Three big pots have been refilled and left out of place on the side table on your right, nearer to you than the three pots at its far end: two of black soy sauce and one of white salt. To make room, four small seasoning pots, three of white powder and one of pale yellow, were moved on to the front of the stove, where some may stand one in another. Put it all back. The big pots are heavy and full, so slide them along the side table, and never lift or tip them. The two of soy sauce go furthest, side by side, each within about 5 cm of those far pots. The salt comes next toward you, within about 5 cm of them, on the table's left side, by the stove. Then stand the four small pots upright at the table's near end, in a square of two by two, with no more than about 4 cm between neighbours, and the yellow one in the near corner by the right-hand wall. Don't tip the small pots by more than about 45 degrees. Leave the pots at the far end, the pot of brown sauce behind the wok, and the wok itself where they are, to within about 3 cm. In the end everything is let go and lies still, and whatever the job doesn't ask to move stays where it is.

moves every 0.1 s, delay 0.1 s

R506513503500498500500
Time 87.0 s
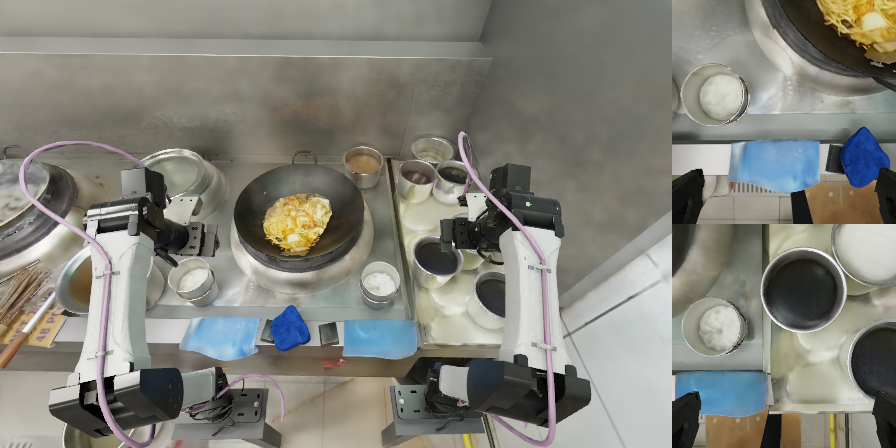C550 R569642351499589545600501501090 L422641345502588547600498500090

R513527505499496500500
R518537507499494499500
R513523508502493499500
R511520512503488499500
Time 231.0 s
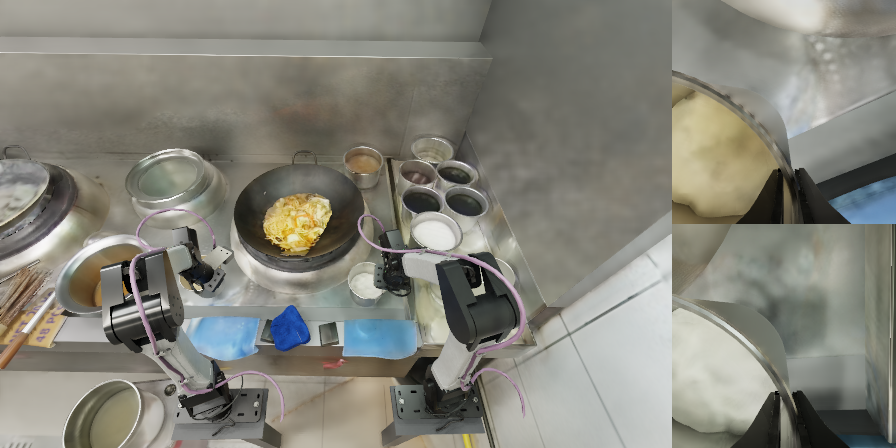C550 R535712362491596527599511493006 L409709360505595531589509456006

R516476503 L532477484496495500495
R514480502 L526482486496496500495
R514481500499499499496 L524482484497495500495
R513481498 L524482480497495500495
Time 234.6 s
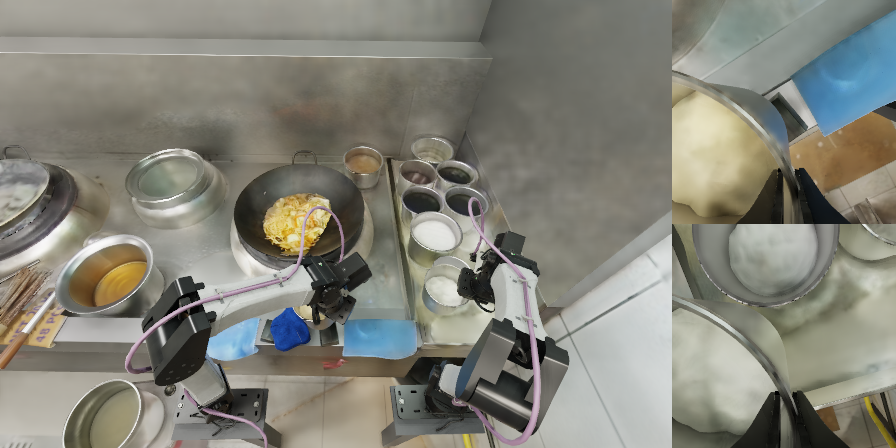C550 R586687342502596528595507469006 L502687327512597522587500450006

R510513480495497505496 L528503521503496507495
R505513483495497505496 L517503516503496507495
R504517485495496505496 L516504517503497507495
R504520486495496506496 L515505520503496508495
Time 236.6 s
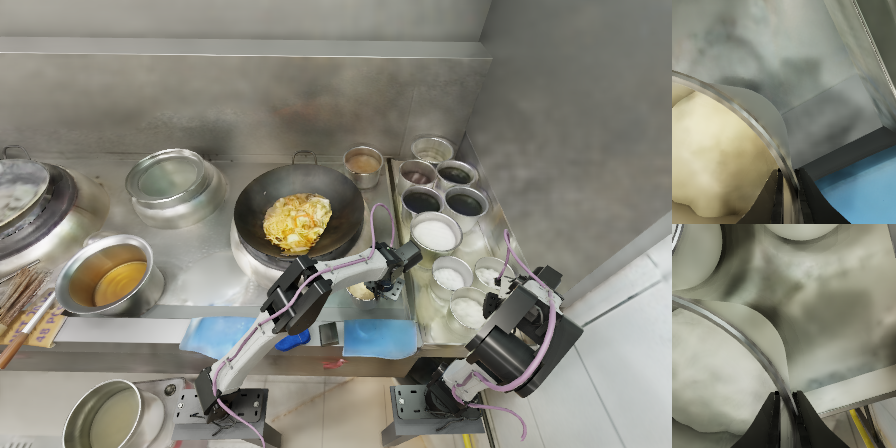C550 R606705334504596527595505468006 L538712354511597521587501451006

R484520494497497508496 L497532498503498506495
R484518494497497508496 L493535494502498508495
R484515494497497508496 L490528495501497508495
R484515494497497508496 L489523498502497508495
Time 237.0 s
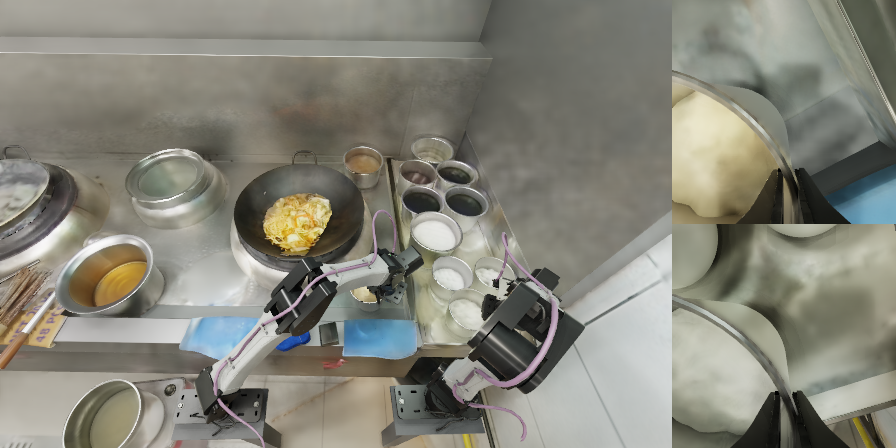C550 R606707335504596527595505468006 L540718354513597522587500450006

R483516494497497508496 L489518501503496507495
R483518493497497508496 L489518502503497507495
R482519493497497509496 L487521501502497508495
R483518493497497508496 L486522500502497508495
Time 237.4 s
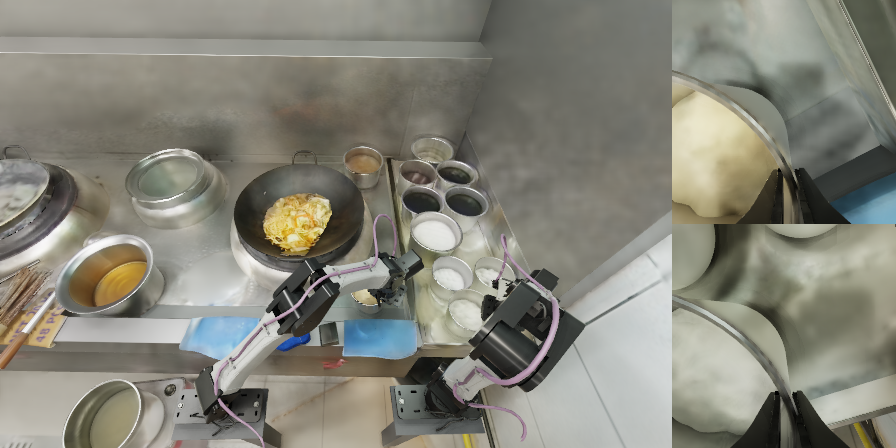C550 R606709335504596527595505468006 L541721354514596523587500450006

R483517494497498508496 L485523499502497508495
R484516494497498508496 L485521499502497508495
R484515494497498508496 L486517500502497508495
R483513493496498508496 L487514501502497508495
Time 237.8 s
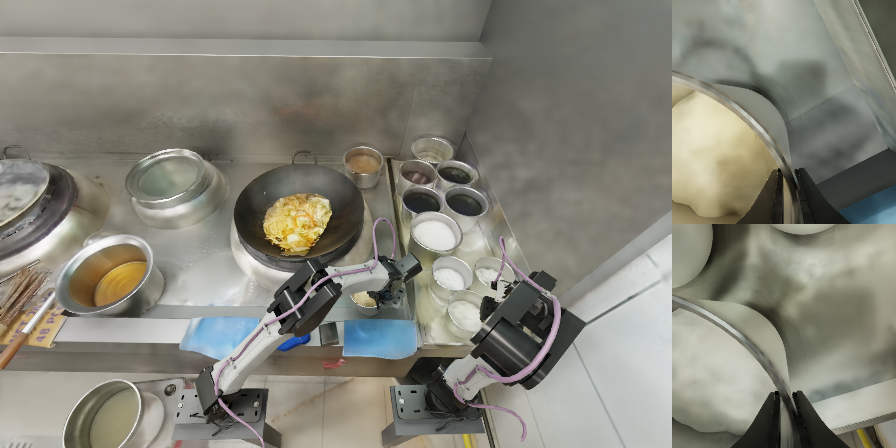C550 R607710335504596527595505468006 L541724353513596523587500450006

R483512493496498508496 L487512500502497508495
R482512492496498509496 L487511500502497508495
R482512492496498509496 L486511500502497508495
R483511492497498508496 L487511500502497508495
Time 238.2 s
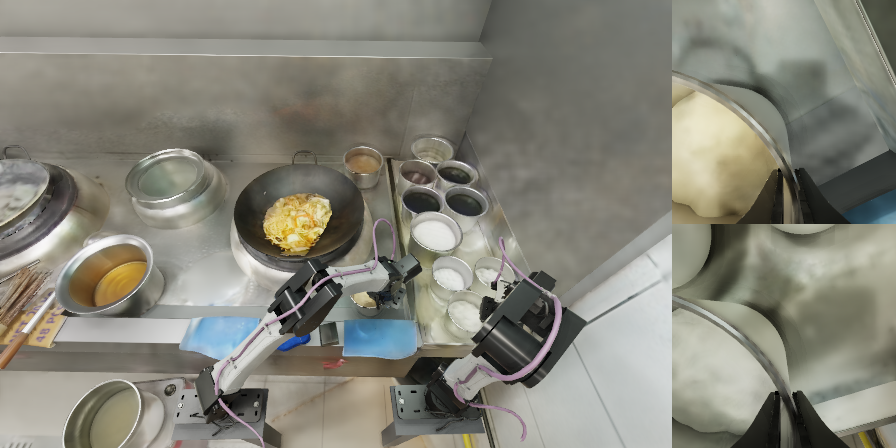C550 R606711335504596527595505468006 L541725353513596523587500450006

R485507494497498507496 L487510500502497508495
R490503496498498504496 L488508500501497507495
R495501498 L490506500500498505495
L492504500499498503495
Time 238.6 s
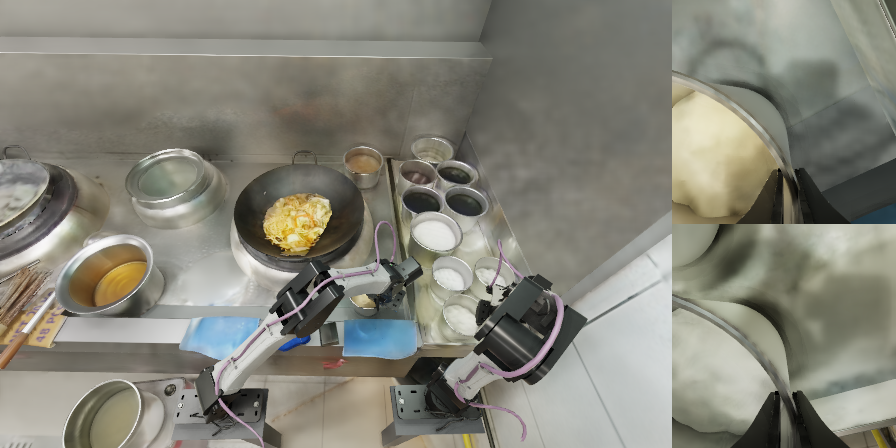C550 R603713333498597524595510469006 L539726353509596526587505452006

L495503499
L497502498
L499502498
L500502498
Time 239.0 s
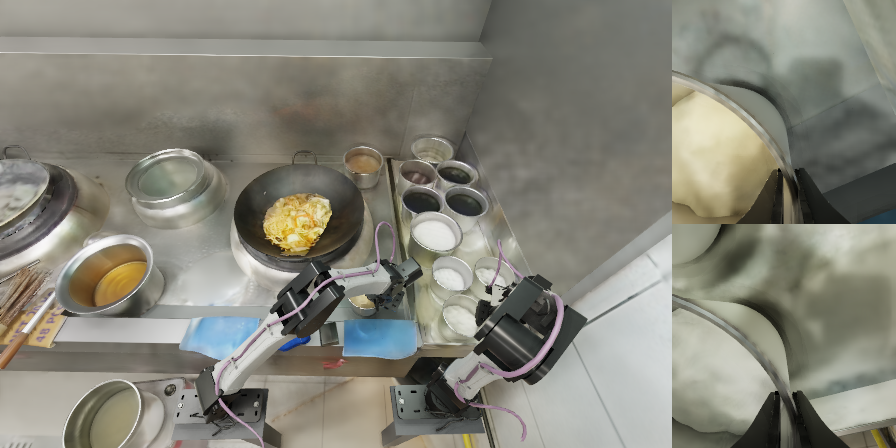C550 R602713332497597524595510470006 L539727353507596526588507452006

L500502498
L500502498
L500502498
L500502498
L500502498
L500502498
L499502499
L499502499
R500500500500500500534 L500501498499500500533
R500500500500500500534 L500501498499500500533
R501500499499501500524 L500501499499501500524
R503501498
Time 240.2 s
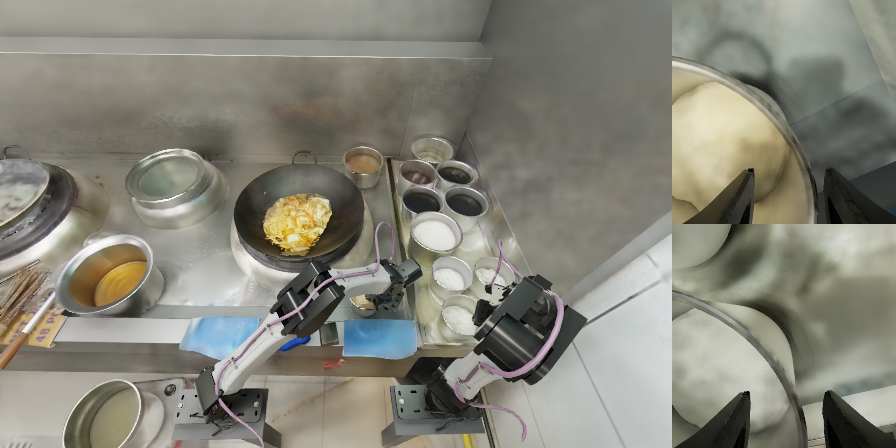C550 R601713333495597526595512470038 L538727353506597525588507453036

R503501497 L502501500
R504501497 L502500500
R504501497 L502500501
R503488497 L501488500
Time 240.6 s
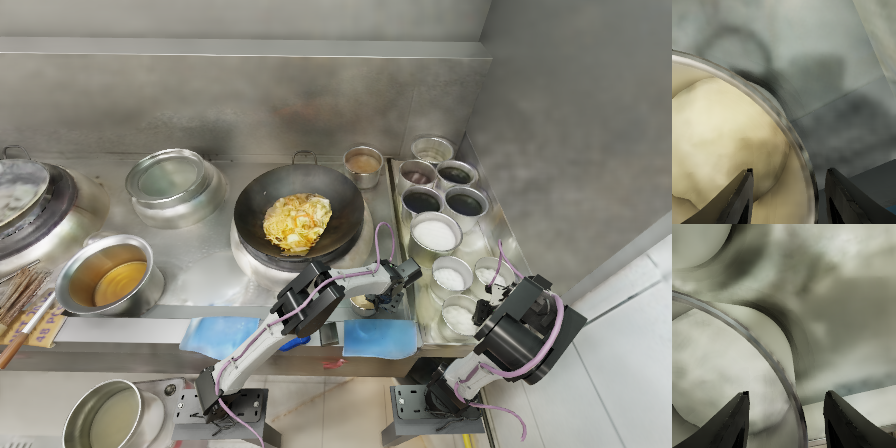C550 R602713333496597525595512470038 L538727352506597524588507453037

R502475496 L500476498
R494462497500499498500 L495459497
R484455498501498498500 L491442495
R469466500500495499500 L486432496502500497500
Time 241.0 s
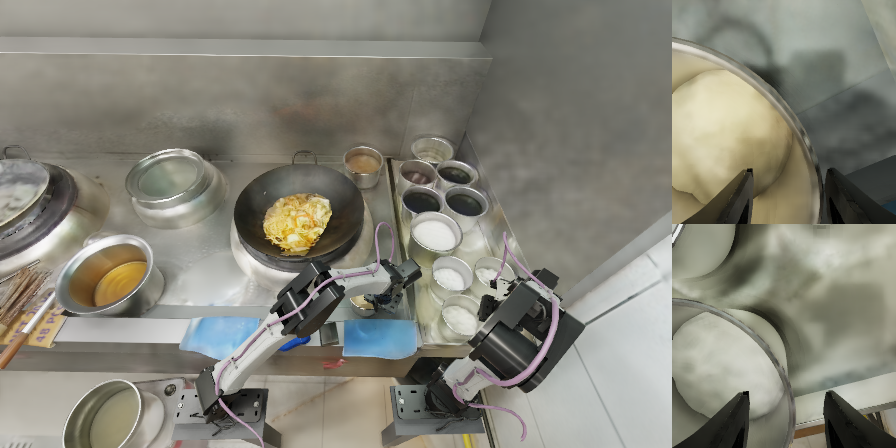C550 R603705334499596527595509470038 L536726351504597523588508453037

R457480504500493500500 L481430497504500495500
R452492505499493500500 L475438497504500496500
R463499501499496501500 L477457498502500498500
R465504500499497500500 L474464500502499498500
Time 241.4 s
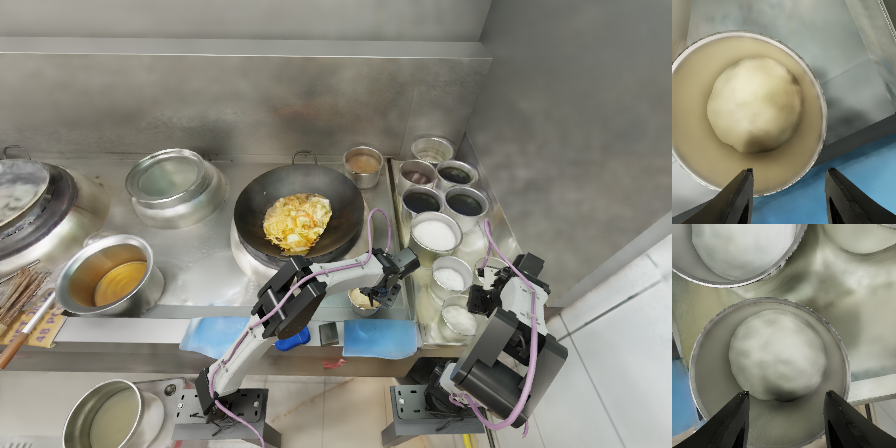C550 R591696337500595530598507480038 L532709350507597525588506453037

R464507503499497499500 L471466499503499497500
R457508507500495498500 L465462498504499496500
R468506507501497498500 L476461502505500494500
R472506509502499497500 L480459504506500492500
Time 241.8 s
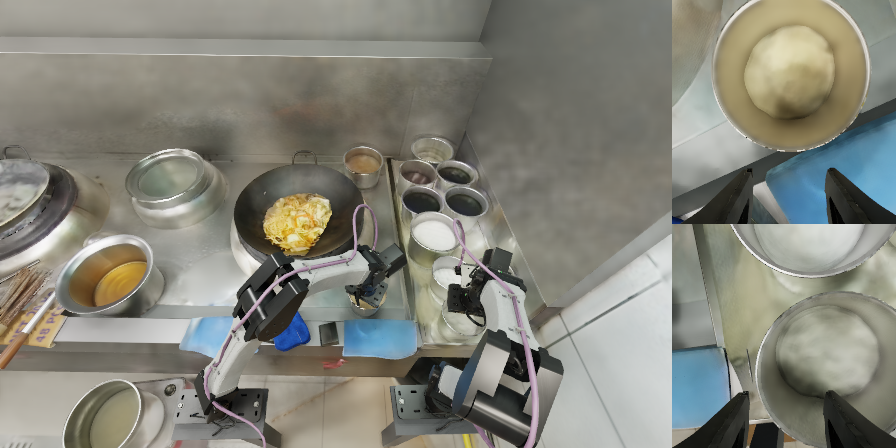C550 R578696338498596529599506488038 L521704347504597524589507454037

R471508511503499497500 L477462503506500492500
R463509513504497496500 L469464500505500494500
R472507510504499497500 L475467501505500494500
R474507512504500496500 L477465502506500493500
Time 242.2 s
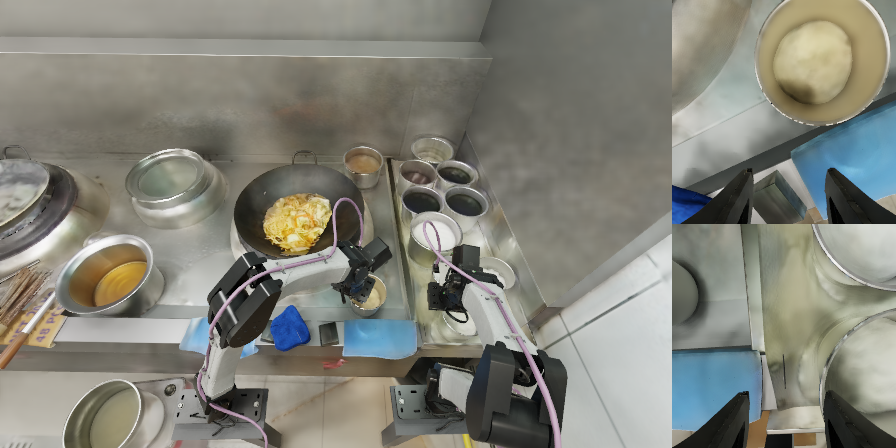C550 R565697340497595530600504496038 L512697347507596526590505456037

R473508514505500496500 L475466500506500493500
R466511516505498496500 L469465499506500494500
R474512512503500497500 L476468501506500494500
R476513513503501496500 L475467501506500494500
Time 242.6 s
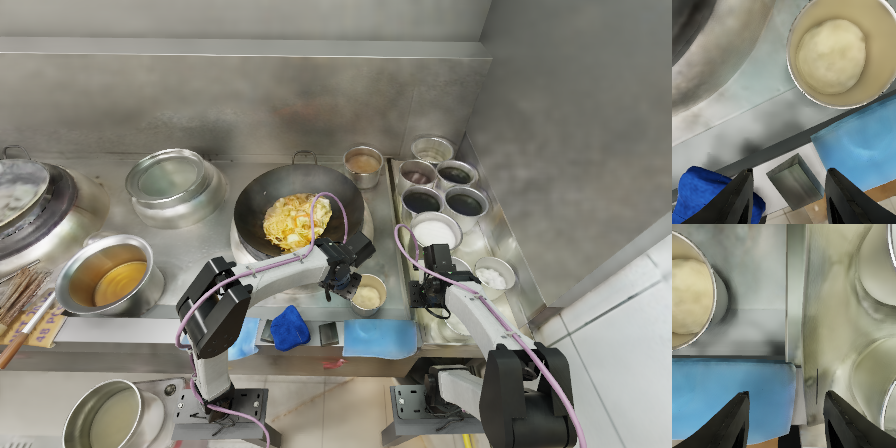C550 R554699343497594534600502502038 L504690346510595530590504457037

R473513514504500496500 L472469498505500495500
R465513517505498496500 L466468497505500495500
R474510515505500497500 L473471498504500495500
R475508518506501497500 L472471496504501496500
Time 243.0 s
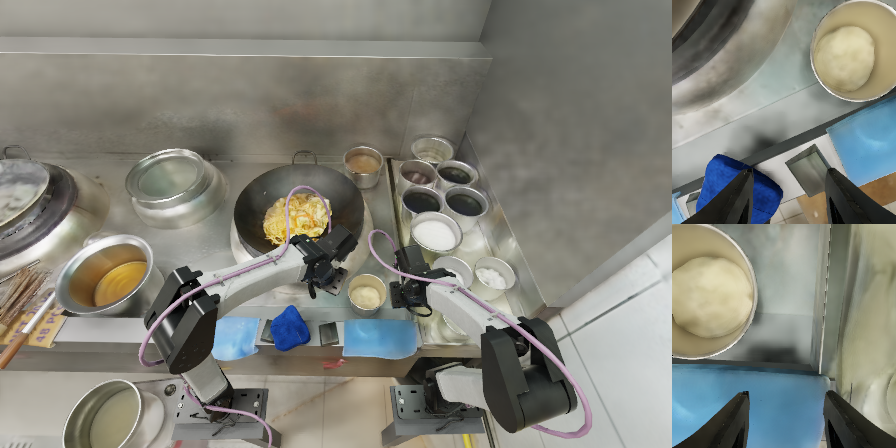C550 R543703345499594533600499508038 L495682346514593533591501459037

R471506522507500497500 L469474495503501497500
R463507524507498497500 L463473493503501497500
R470504522508499498500 L469475494503501497500
R471503522508501499500 L470475493503501498500
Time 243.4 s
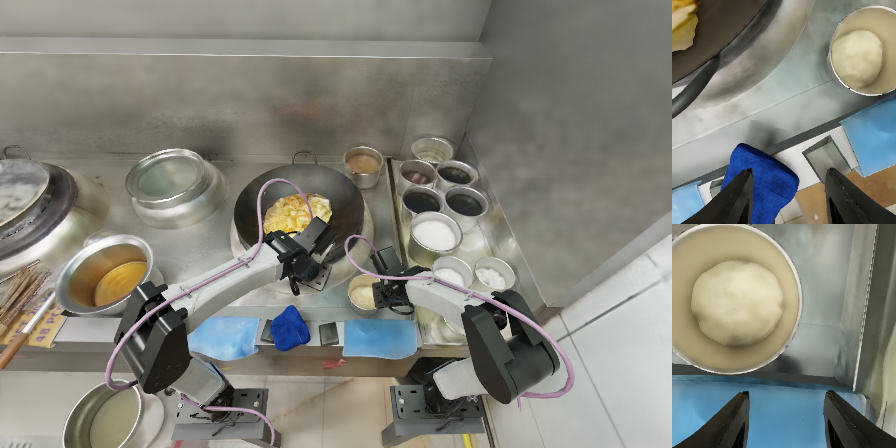C550 R533707347500594534599496512038 L486675346516592536592500461037

R469504523507501499500 L469476492503502498500
R463506524506500498500 L464476491502502499500
R470506521506500499500 L469478492502502499500
R475505517506502499500 L474480491502503499500
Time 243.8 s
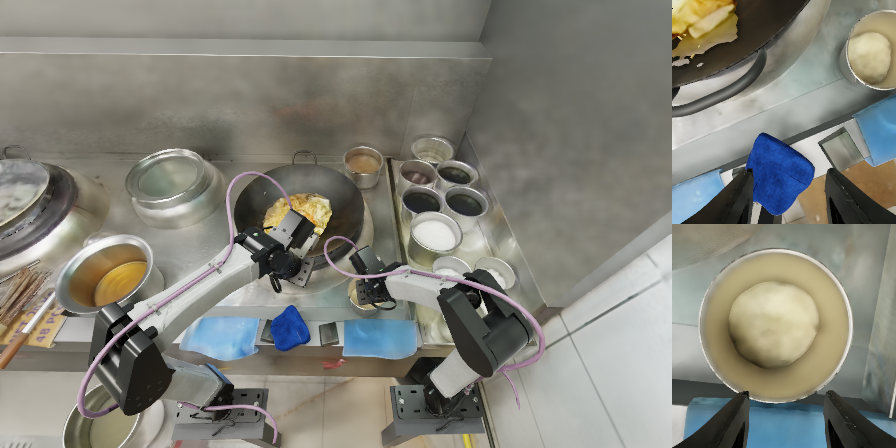C550 R522709352500593537599494515038 L477669345517591538592499462037

R480504515505503499500 L479483492501503499500
R480504515504502499500 L480483493502503499500
R482504513504502500500 L483482494503502499500
R486504511504502499500 L487482495503502498500
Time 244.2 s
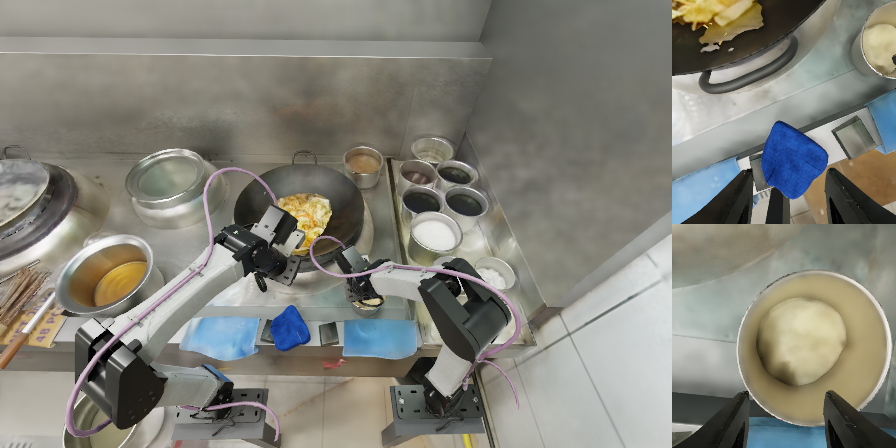C550 R515711355500592538599494515038 L470666344516592537592499462037

R489504509503502499500 L490482495503502498500
R490503509503502499500 L491482497504502498500
R492503509503502499500 L492481498505502498500
R492503508503501499500 L492480498505502497500
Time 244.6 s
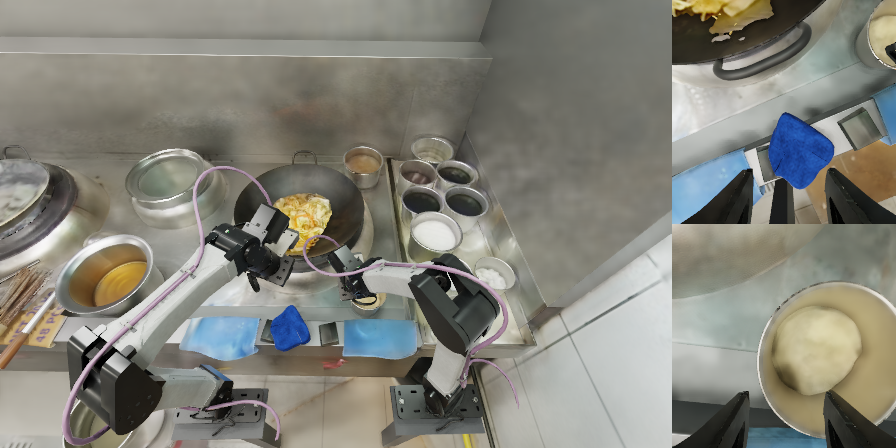C550 R511711356500592539599494514038 L466665342515592535592499461037

R492504507503501499500 L492480498505502497500
R494504506 L494481499505502497500
R496503505502501498500 L497483499505502497500
R498502505503501498500 L499485499505501497500
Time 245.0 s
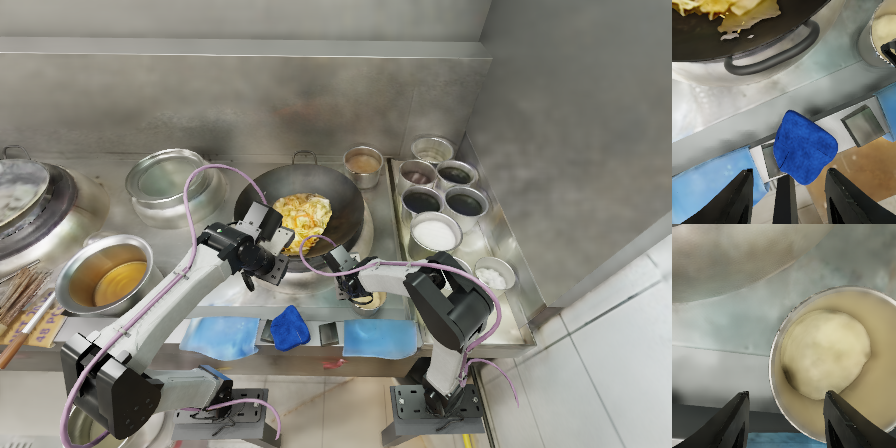C550 R509712357500592539599494514038 L464664342516592535592499461037

R499502505503501498500 L500486499505501497500
R500503503 L500485499505501497500
R501503503 L500485499505501498500
R500502503 L500487500504501498500
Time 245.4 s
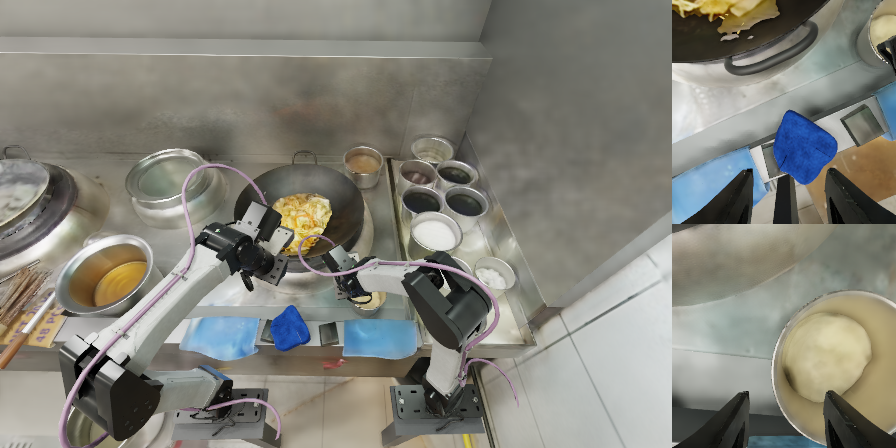C550 R508712357501592540599493513038 L464663342517592536592499460037

R500501503 L500492500
R500500502
hold
hold
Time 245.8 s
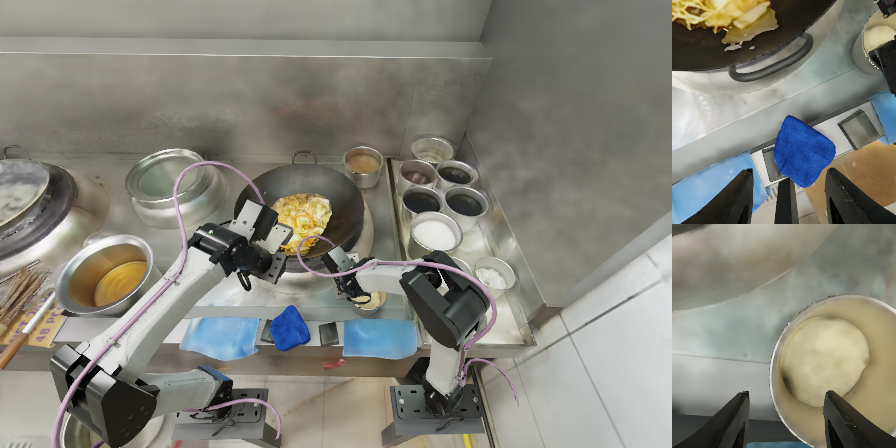C550 R508713358502591541599492513038 L464660342518590539591499459037

hold
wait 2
R498515499
R497526500
R497528499
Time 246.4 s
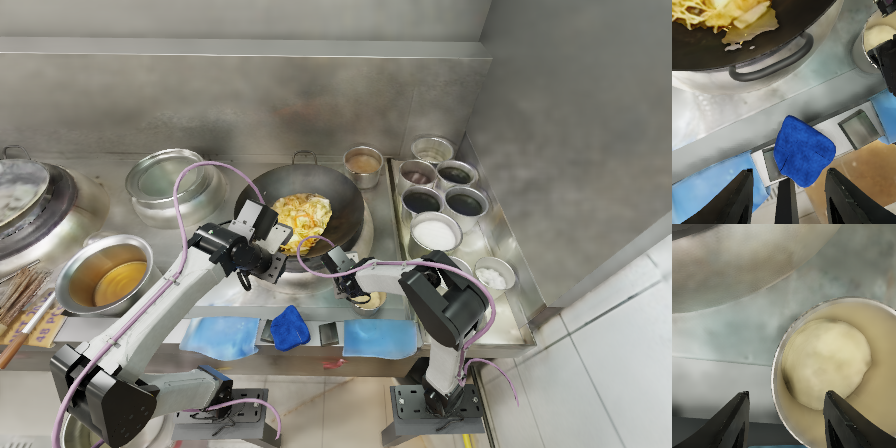C550 R508714359502591542599492513038 L464660342518590539591499459037

R500528499
R500522501
R500520502
R502516500
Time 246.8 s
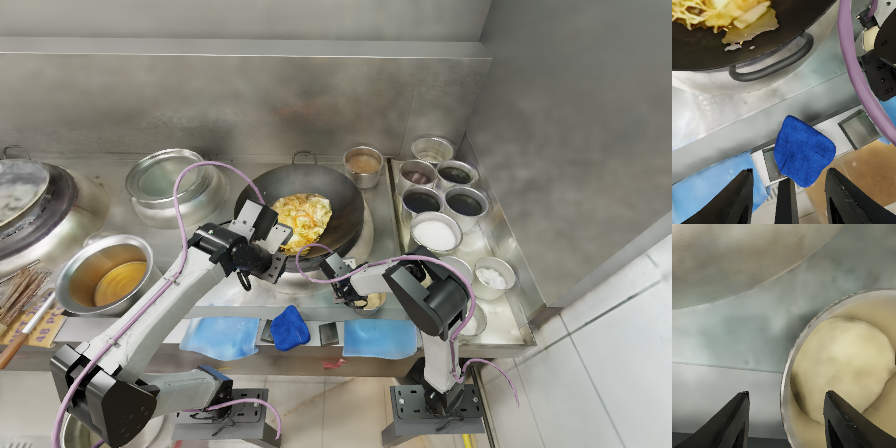C550 R507722359502591541599492513038 L464660342518590539591499459037

R503513500
R503512500
R504513500
R505514499
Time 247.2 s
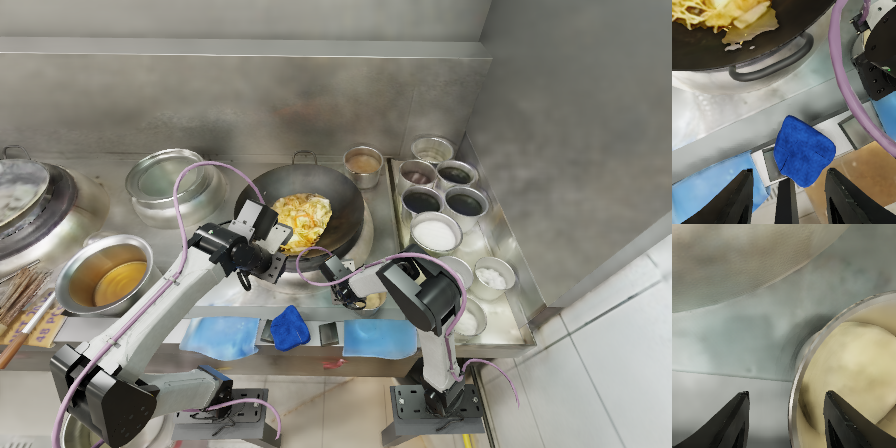C550 R506725360501591542599493513038 L464660342518590539591499459037

R506513498
R506513498
R506511498
R506509497
